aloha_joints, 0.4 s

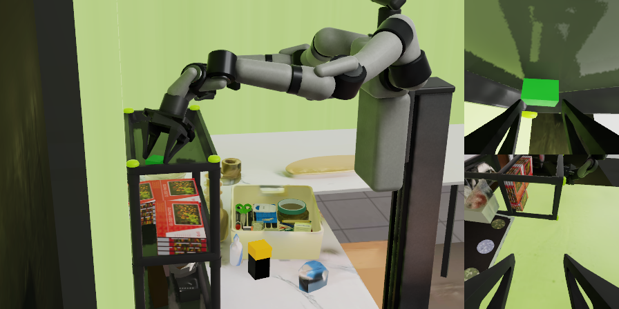R joints -10 64 6 -93 -33 -72 0, 471 -259 428, 43 89 -12, 0 13 99, 58. L joints -66 33 -28 -59 -67 -29 -76, 650 381 466, 40 47 -79, -81 58 -7, 47. Camera 753 1793 1003, -17 -92 -35, -98 19 0
[-1.146, 0.577, -0.494, -1.026, -1.166, -0.509, -1.332, 0.52, -0.172, 1.109, 0.101, -1.626, -0.577, -1.250, -0.007, 0.64]

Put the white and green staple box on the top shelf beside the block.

[-1.158, 0.593, -0.500, -1.048, -1.130, -0.511, -1.357, 0.53, -0.175, 1.108, 0.100, -1.622, -0.570, -1.256, -0.010, 0.65]
